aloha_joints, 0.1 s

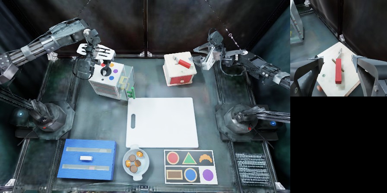R joints -70 -26 51 -102 -34 85, 279 -234 220, 46 75 -48, 85 -52 1, 45. L joints 35 -5 5 1 88 138, 200 185 245, 2 -2 -100, -25 -97 1, 35. Camera -255 -14 878, 42 1 -91, 1 -100 -1
[0.612, -0.092, 0.091, 0.010, 1.534, 2.417, 0.57, -1.215, -0.452, 0.899, -1.783, -0.600, 1.481, 0.73]

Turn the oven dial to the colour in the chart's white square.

[0.621, -0.072, 0.090, 0.011, 1.540, 2.419, 0.57, -1.215, -0.452, 0.899, -1.783, -0.600, 1.481, 0.74]
